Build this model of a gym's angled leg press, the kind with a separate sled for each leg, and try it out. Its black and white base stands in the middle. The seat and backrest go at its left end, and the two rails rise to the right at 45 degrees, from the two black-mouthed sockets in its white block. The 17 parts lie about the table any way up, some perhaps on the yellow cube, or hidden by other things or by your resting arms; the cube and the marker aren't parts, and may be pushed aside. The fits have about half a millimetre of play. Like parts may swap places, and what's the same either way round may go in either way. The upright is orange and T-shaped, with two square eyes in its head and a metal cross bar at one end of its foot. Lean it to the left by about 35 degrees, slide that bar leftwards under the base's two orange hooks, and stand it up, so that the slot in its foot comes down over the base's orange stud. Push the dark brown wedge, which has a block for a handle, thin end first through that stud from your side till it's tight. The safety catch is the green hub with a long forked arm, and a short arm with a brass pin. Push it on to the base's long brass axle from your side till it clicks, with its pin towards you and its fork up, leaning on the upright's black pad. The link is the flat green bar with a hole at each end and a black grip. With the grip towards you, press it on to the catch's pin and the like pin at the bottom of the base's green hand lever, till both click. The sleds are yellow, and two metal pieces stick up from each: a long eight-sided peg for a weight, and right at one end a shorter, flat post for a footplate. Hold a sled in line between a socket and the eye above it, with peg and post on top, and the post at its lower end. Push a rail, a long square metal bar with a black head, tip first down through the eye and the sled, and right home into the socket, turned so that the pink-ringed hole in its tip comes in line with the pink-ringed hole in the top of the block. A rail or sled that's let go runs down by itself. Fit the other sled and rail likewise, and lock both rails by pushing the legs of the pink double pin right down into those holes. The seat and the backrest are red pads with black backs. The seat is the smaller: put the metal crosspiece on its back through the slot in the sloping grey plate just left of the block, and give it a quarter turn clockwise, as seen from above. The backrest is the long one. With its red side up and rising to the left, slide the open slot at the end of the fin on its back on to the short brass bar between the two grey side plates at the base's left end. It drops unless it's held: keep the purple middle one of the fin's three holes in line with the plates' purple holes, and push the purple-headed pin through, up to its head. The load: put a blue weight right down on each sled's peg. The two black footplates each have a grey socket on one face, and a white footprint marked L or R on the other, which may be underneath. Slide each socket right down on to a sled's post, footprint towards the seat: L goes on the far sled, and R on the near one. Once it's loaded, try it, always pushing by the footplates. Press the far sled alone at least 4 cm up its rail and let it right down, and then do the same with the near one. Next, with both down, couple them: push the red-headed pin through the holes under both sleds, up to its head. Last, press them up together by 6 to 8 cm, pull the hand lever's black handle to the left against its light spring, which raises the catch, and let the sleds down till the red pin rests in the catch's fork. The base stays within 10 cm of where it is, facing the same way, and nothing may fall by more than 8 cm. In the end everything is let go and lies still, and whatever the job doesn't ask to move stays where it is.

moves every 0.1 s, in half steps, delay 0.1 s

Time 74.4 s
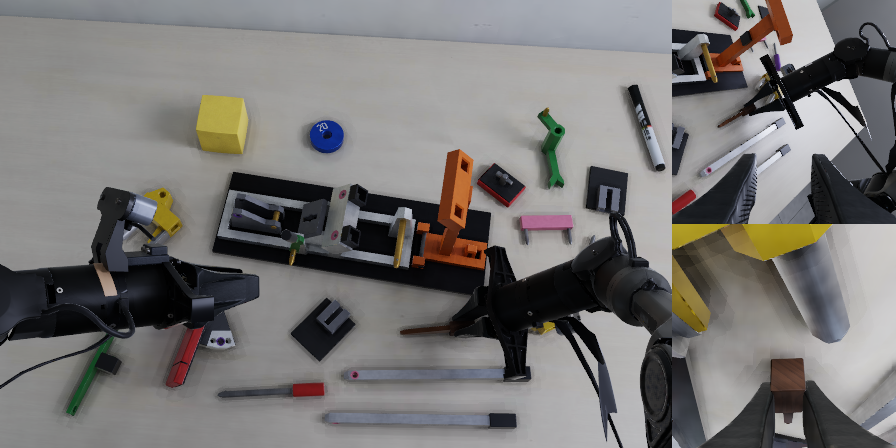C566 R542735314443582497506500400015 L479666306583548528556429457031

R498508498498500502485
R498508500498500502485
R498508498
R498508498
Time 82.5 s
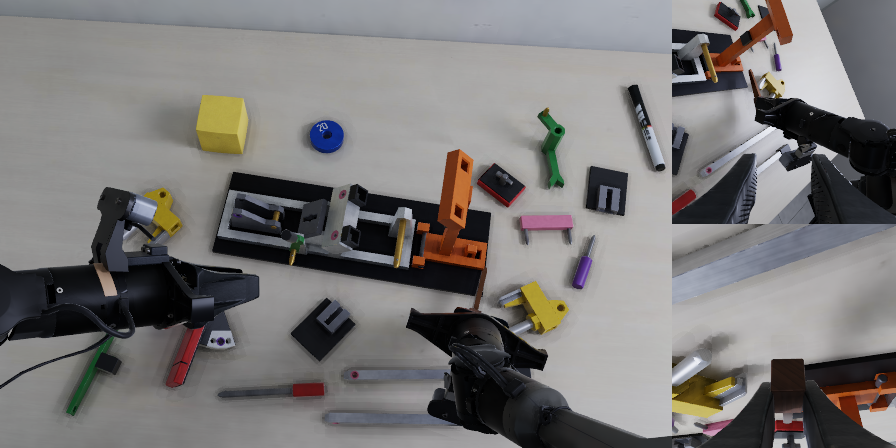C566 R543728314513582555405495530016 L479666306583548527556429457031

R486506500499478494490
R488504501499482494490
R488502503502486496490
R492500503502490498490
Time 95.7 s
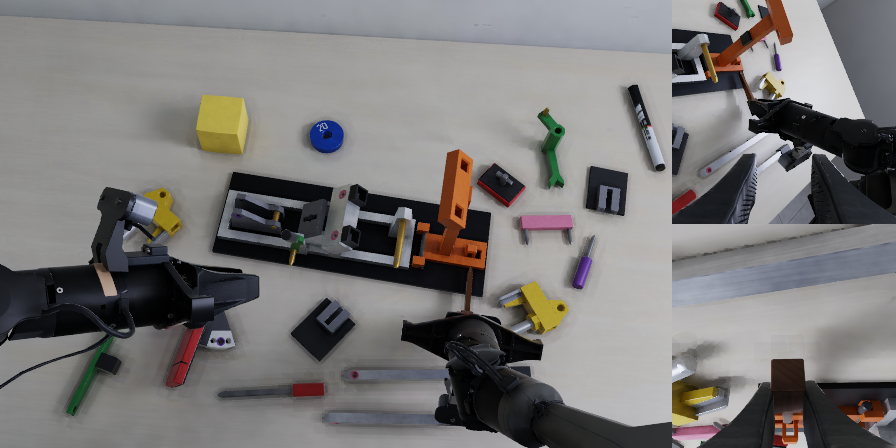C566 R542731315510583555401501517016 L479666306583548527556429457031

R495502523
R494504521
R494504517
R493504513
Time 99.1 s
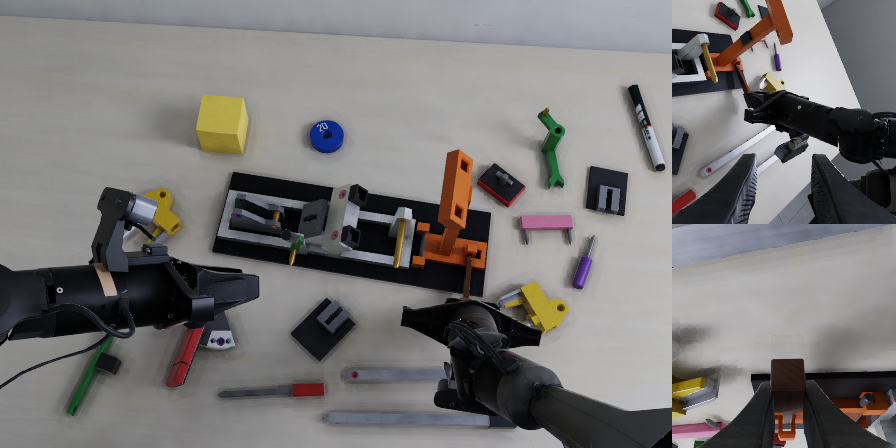C566 R542731319509583554401500517016 L479666306583548527556429457031

R501500508
R501500506
R501500506
R501502506
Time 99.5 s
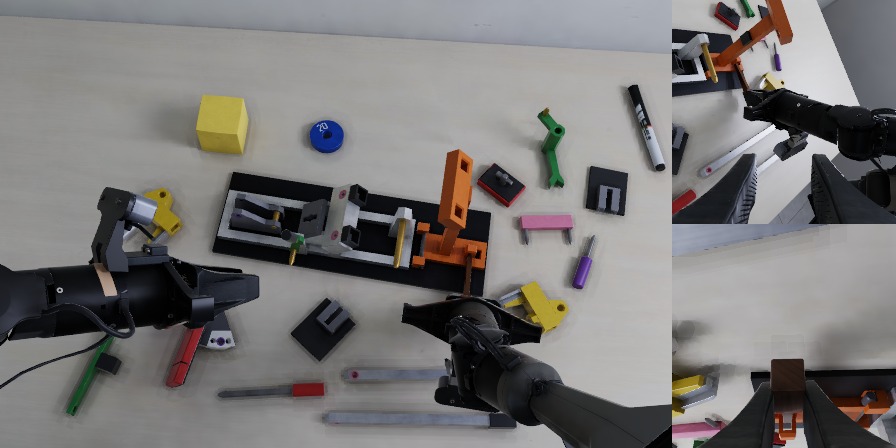C566 R542731320509583554401500517016 L479666306583548527556429457031

R500502504
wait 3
R501500506
R501500508
R501500510
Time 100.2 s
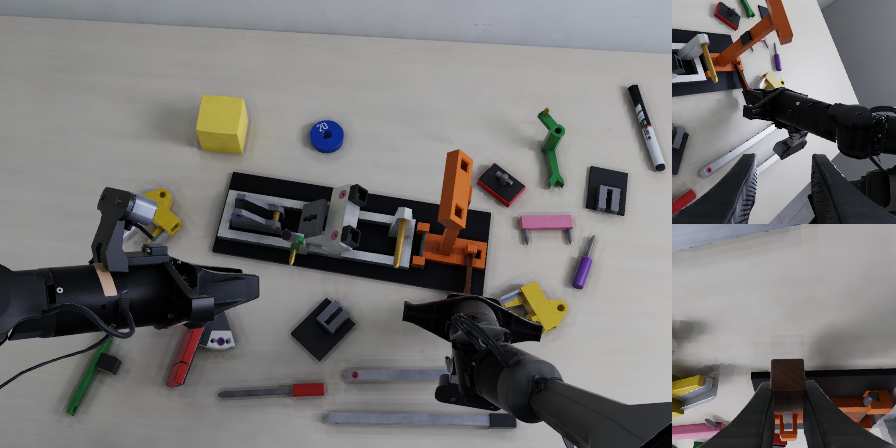C566 R543731321509584554401500517016 L479666306583548527556429457031

R501500510
R501500510
R501500510
R501500510
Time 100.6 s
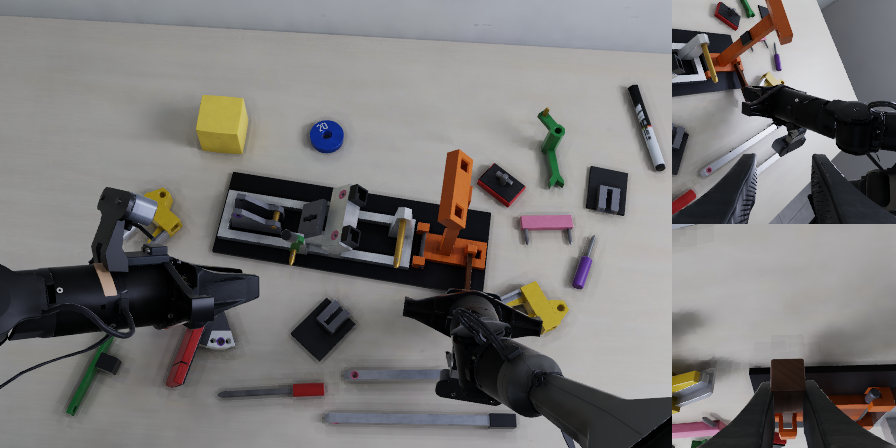C566 R543731322509584554401500517016 L479666306583548527556429457031

R501500512
R502500514
R500500500
hold
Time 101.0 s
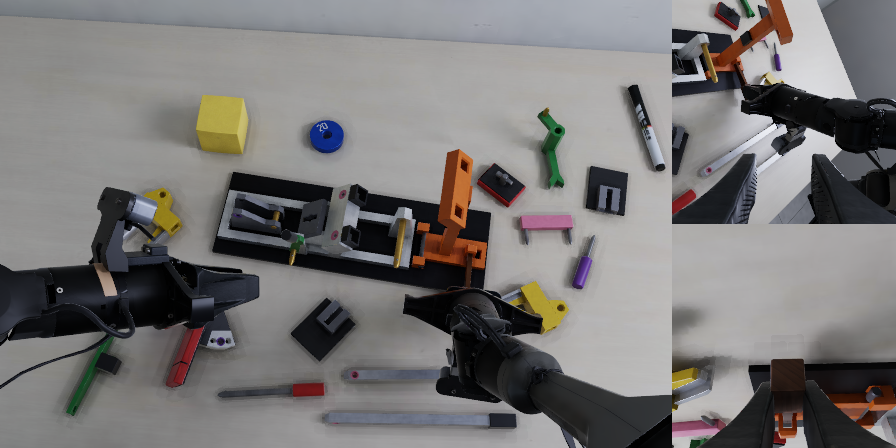C566 R543731323509584554401500517016 L479666306583548527556429457031

R500500500
hold
R500500496
R499498490
R499500490
R501500488
R503500490
R503500490
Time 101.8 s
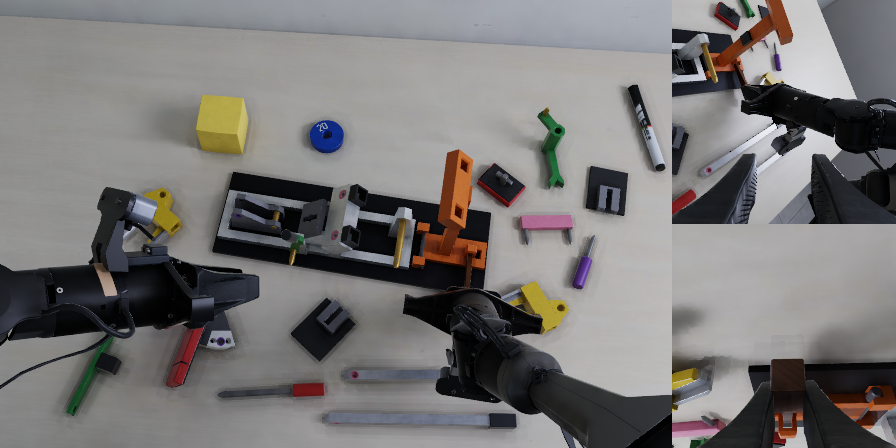C566 R543731323509584554401500517016 L479666306583548527556429457031

R501498490
R501498490
R501498492
R503498492
R503498492
R503498492
R501498492
R501498492
R501498492
R503500492
R503500494
R501498494
R501498494
R501500494
R501500494
R501498494
R503498494
R503498494
R501500494
R501500494
R503498494
R501498494
R503500494
R502502498
R500504500
R500504502
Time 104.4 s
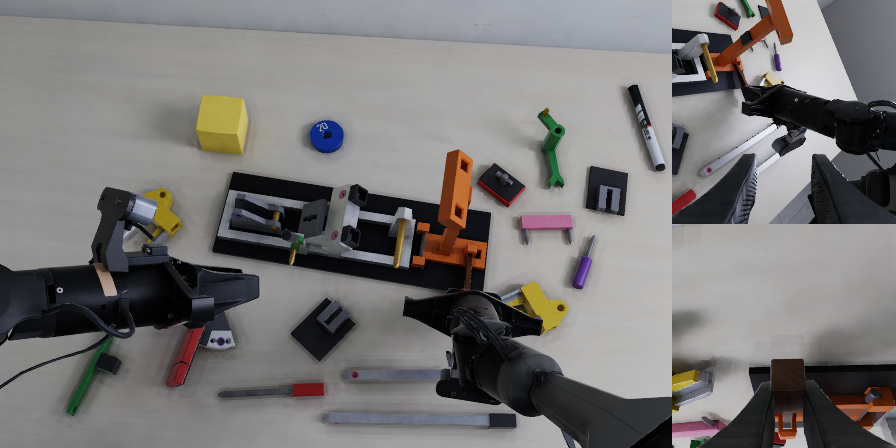C566 R543731322509583554401500517016 L479666306583548527556429457031

R500504504
R501504506
R499504508
R499504512
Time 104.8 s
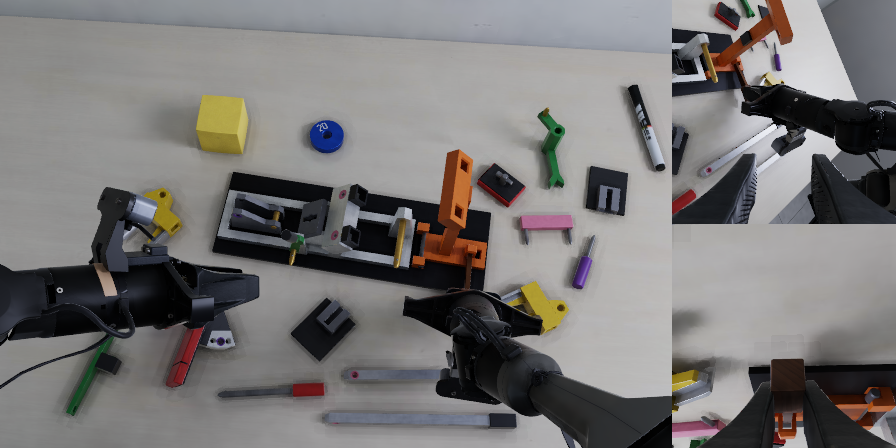C566 R543732322509583554401500517016 L479666306583548527556429457031

R499504512
R500504516
R500500500
hold
R500500500
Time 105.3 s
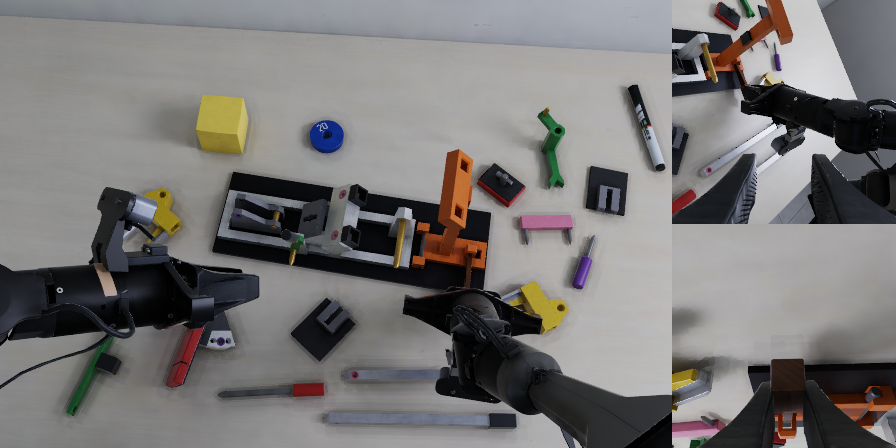C566 R543732323509583554401500517016 L479666306583548527556429457031

hold
R500498498
R498494496502500502490
R497494494
R497496494
R499496494
R499498494
R499498494
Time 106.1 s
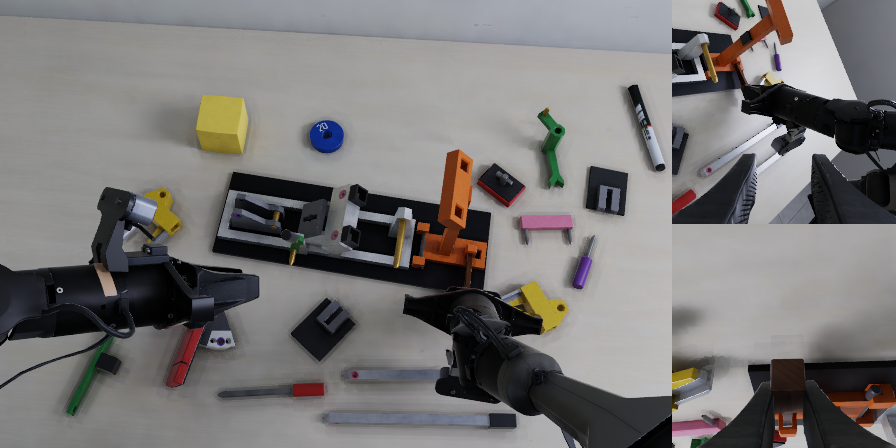C566 R543731323509583555402499517016 L479666306583548527556429457031

R502498496
R502498496
R502498496
R500496496
R500496496
R500498496
R502498496
R502498496
R500498496
R500498496
R500496496
R502498496
R502498496
R502498496
R500498496
R500498496
R500498496
R500498496
R500498496
R500498496
hold
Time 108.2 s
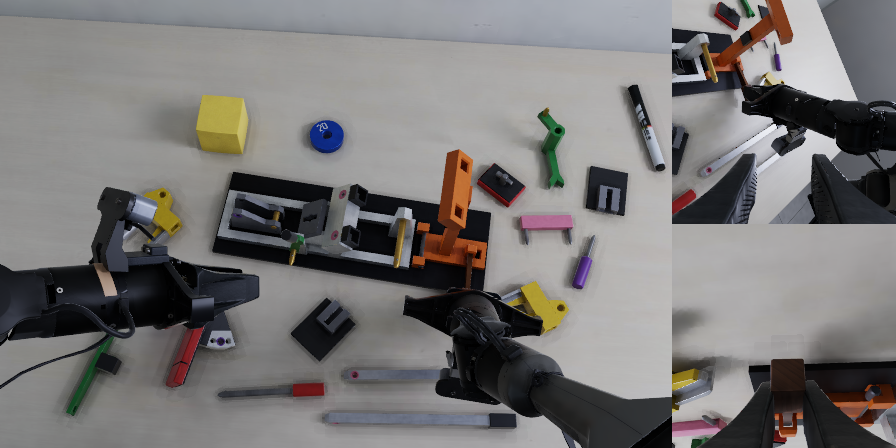C566 R543731322509583555402499517016 L479666306583548527556429457031

hold
R500502498
R500506502
R500508504
R501508506
R499508506
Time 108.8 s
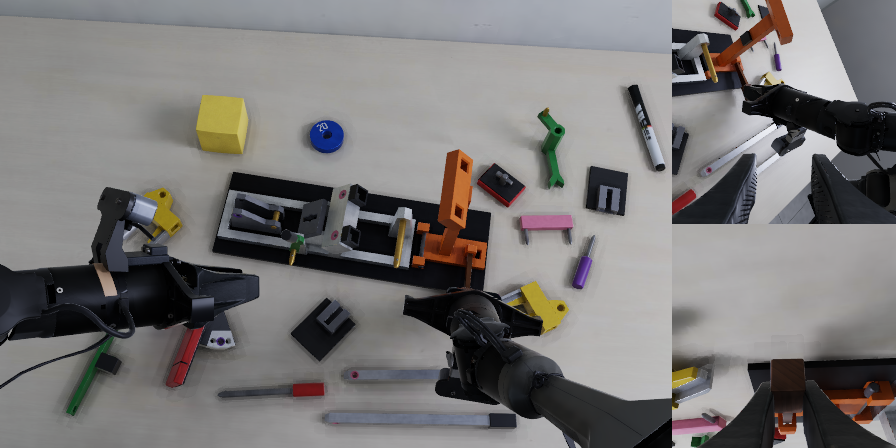C566 R543731323509583556402498517016 L479666306583548527556429457031

R499508508
R499508510
R500506514
R500504518
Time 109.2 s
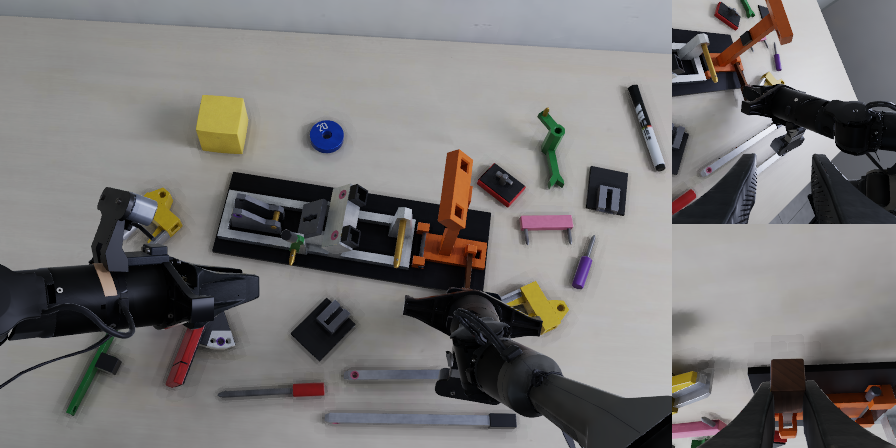C566 R543732323509583555402498518016 L479666306583548527556429457031

R500502520
R500500500
hold
hold
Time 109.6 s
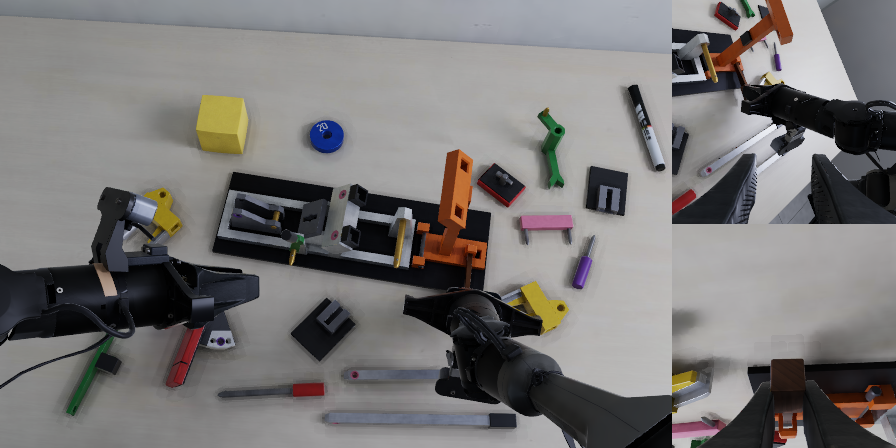C566 R543732323509583555402499518016 L479666306583548527556429457031

hold
R500500500
R500500498
R500500496
R500500496
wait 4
R500502500
R500504504498500496490
R501504506
R501504510
R500504514
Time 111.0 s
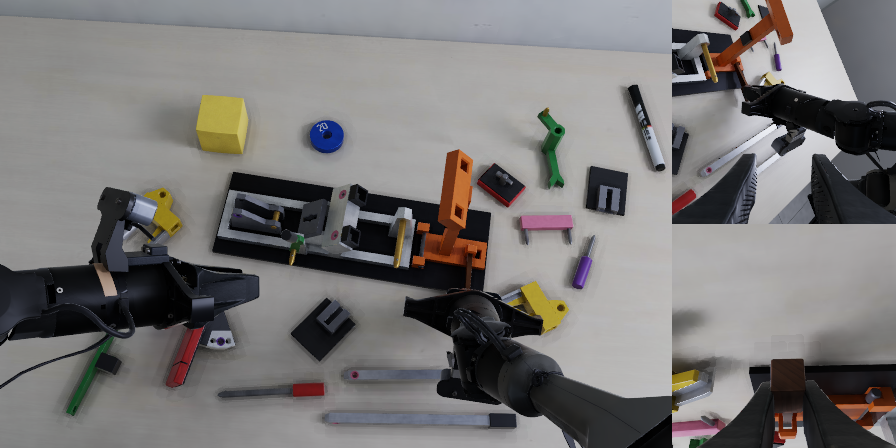C566 R543732322509583555401500516016 L479666306583548527556429457031

R500504514
R500504516
R500504518
R501504524
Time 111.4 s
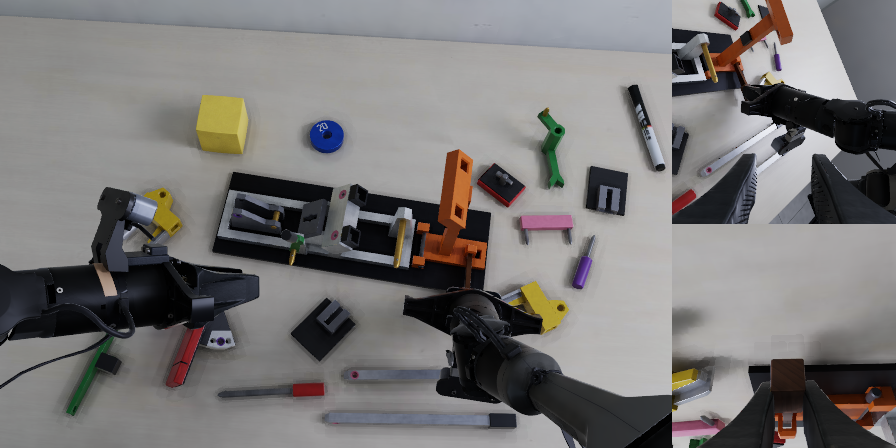C566 R543732323509583555401500516016 L479666306583548527556429457031

R500500500
hold
hold
hold
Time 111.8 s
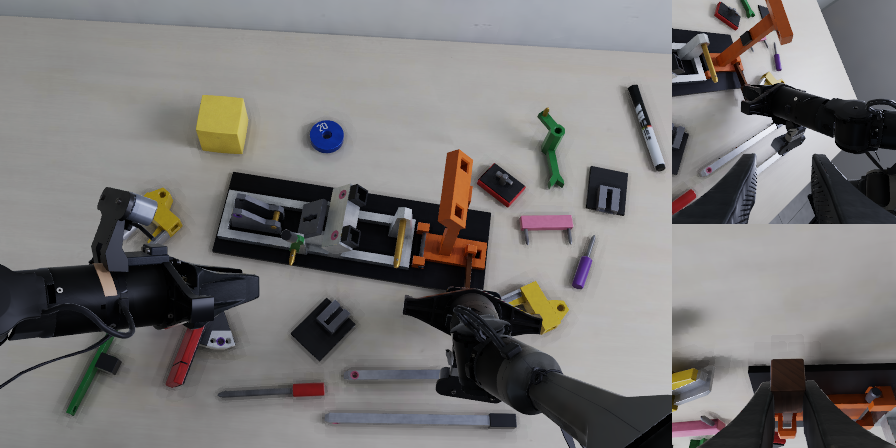C566 R543732322509583554401500517016 L479666306583548527556429457031

R502500500
hold
R502500498
R502500496
hold
R504500498
R504500498
R504500498
R504500498
R504500498
R504500498
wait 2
R500504502
R498506504
R499506508
R501504510
R499504512
R498504514
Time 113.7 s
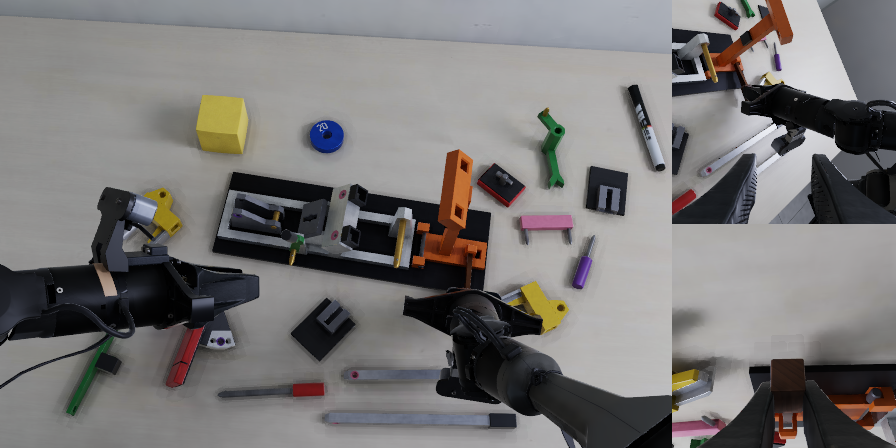C566 R543732323509583555401500517016 L479666306583548527556429457031

R498504518
R500504518
R501504524
R502504530
R500500500
hold
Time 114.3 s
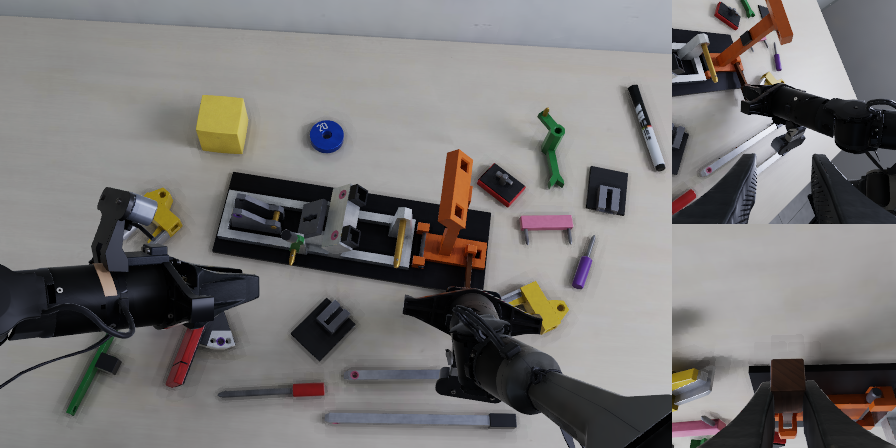C566 R543732323509583554401500517016 L479666306583548527556429457031

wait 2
R498498502
R496496502502500502490
R496498502504500500490
R496500500
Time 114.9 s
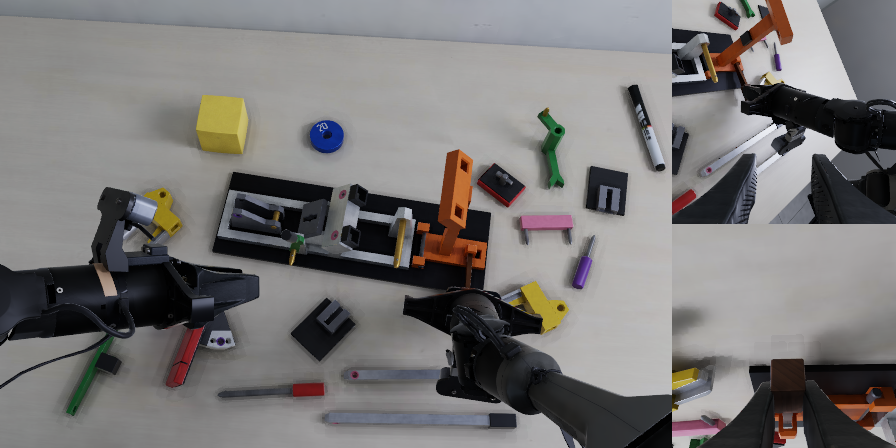C566 R543732323510583555401500517016 L479666306583548527556429457031

R498500500504502500490
R500502498
R500502498504502500490
R500504498
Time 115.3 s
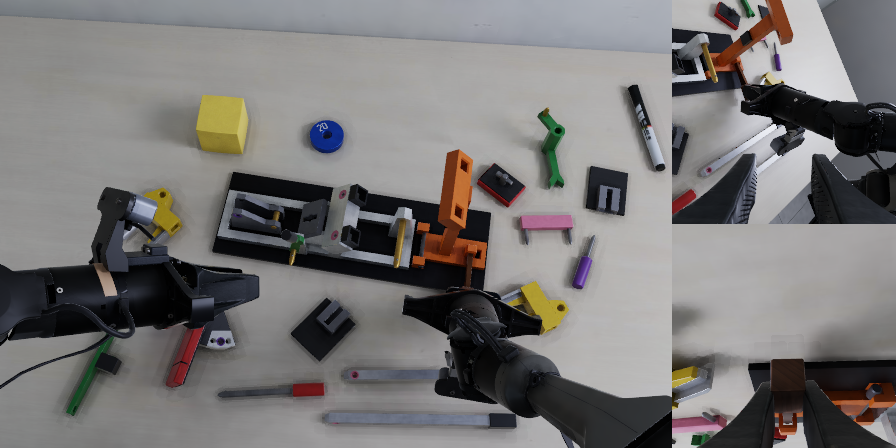C566 R543731323510582556402500517016 L479666306583548527556429457031

R500504498
R502504498
R502504498
R500504498
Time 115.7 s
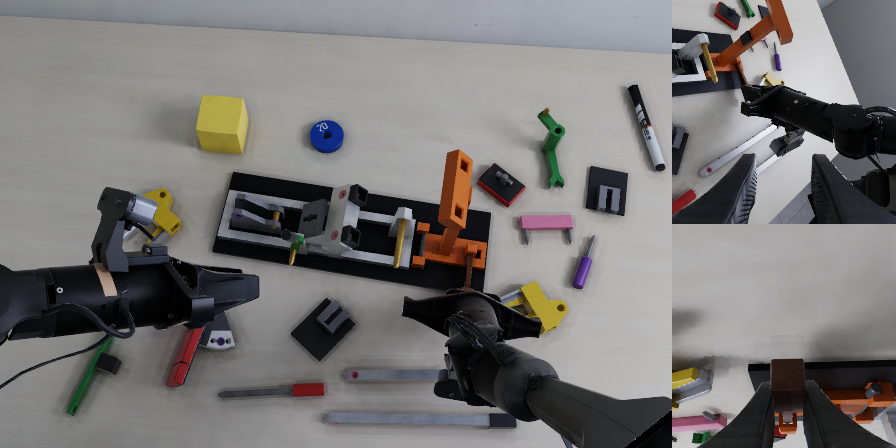C566 R543731323510581557402500518016 L479666306583548527556429457031

hold
hold
hold
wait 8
R500500504
